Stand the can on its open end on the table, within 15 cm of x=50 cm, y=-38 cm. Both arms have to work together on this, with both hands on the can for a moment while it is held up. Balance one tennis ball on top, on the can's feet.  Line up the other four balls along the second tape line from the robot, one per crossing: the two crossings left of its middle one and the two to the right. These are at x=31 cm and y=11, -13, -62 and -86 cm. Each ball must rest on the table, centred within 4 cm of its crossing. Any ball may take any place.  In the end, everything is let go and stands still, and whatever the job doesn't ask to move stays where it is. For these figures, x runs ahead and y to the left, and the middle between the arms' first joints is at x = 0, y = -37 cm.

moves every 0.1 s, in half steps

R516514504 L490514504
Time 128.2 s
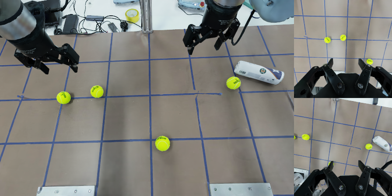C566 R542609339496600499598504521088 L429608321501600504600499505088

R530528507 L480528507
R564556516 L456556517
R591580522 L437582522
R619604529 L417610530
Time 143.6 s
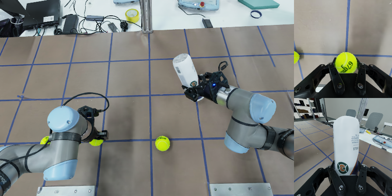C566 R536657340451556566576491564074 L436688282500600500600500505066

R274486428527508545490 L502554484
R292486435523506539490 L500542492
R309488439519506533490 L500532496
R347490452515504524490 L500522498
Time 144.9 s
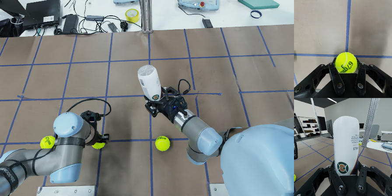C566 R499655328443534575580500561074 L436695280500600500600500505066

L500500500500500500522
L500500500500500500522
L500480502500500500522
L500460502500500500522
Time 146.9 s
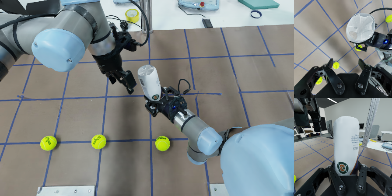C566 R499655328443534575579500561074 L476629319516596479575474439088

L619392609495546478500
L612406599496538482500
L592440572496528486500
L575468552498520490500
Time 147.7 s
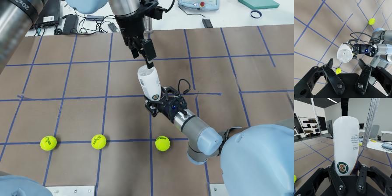C566 R499655328443534575579500561074 L493617334520594473557466425088

L504498502
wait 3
L504518494
L506536490
L513566480
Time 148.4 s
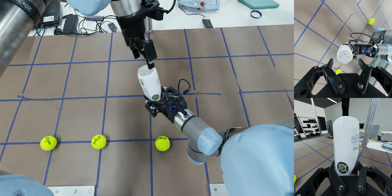C566 R499655328443534575579500561074 L494618334520594473557466425088

L517590472
L519594470
L517592470
L515576474
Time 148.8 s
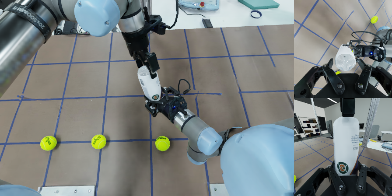C566 R499655328443534575579500561074 L496629331521594473557466425088

L513560480
L508540486
L504524490
L502512494
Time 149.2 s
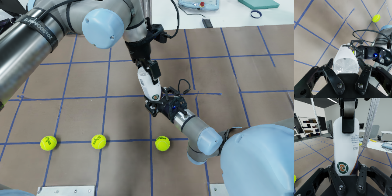C566 R499655328443534575579500561074 L498635329521594473557466425088

L500506496
hold
hold
hold
hold
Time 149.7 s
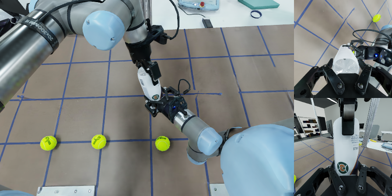C566 R499655328443534575579500561074 L498636329521594473557466425088

L498498500500500500460
L500498500500500500460
L500498500500500500460
hold
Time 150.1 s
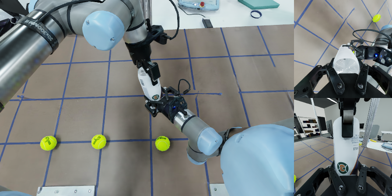C566 R499655328443534575579500561074 L498636329521594473557466425075

L500500500500500500460
L498500500500500500460
L498500500500500500460
L498500500500500500460
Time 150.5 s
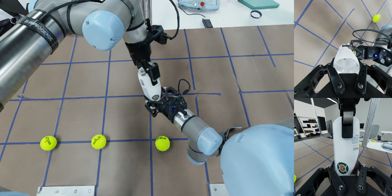C566 R499655328443534575579500561074 L498636329521594473557466425073

hold
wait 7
R500500498500500500514
R500500498500500500514
R500500498500500500514
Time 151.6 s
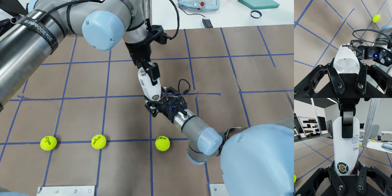C566 R499655328443534575579500561074 L498636329521594473557466425073

R500500498500500500514
R512492484500500500514
R523486469
R548470435 L500502502
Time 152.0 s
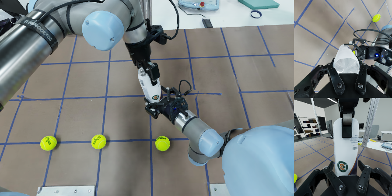C566 R500655326443534575579500561087 L498636329521594473557466425073

R570458408
R603456397492500494500 L500516502506500506490
R627458395486500488500 L500530502514500510490
R636472413476500481500 L500552502525500521490
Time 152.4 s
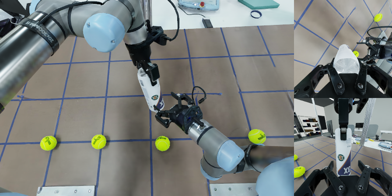C566 R511649315444537574580500561087 L497637329519595475558469424073

R638486432471500479500 L502566502537500529490
R629498449469500477500 L500574502543500533490
R621504463467500477500 L500580502547500533490
R617508473465500475500 L500574502537500525490
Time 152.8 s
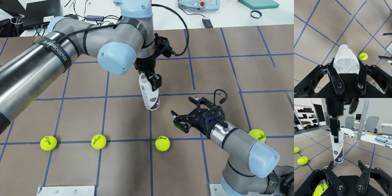C566 R528648309448552568580500561087 L497646329506599491560489421073

R615510477463500473500 L502566502526500519490
R627512481457500469500 L502554500516500510490
R638512484451500463500 L502544500508500506490
R663514482441500456500 L502540500
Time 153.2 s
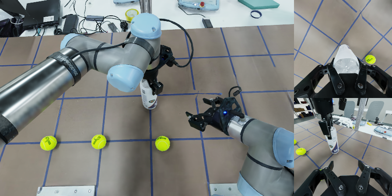C566 R540650308455566560580500560087 L497652330500600499561499420073

R683516481431500448500 L502536498
R681514481433500450500 L502526498
R673514480435498452500 L504518498
R642510484447498463500 L504510498
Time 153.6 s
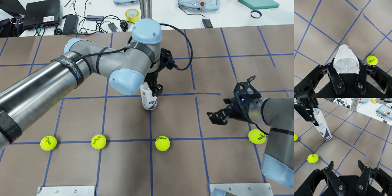C566 R561652306472588539580499560087 L497656330500600500561500420073

R614508487459498471500 L504506500
R576504492472498481500 L504504500
R546500495484500488500 L502504500
R526500499492500494500
